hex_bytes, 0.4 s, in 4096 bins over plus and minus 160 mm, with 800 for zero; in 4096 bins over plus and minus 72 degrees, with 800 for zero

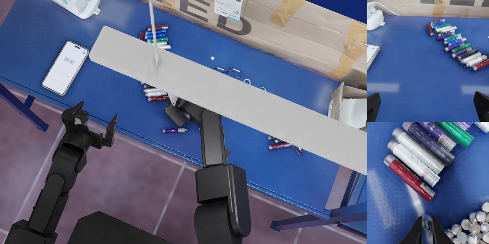R -9 1371 386, -30 91 29, 69 0 72, 11. L -220 1308 348, 35 37 86, 93 -2 -37, 99. Camera 1387, 1 97 24, 100 -1 0

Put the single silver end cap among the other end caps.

8067FC7807FE7FD801FFF7F090182875E79687B13F
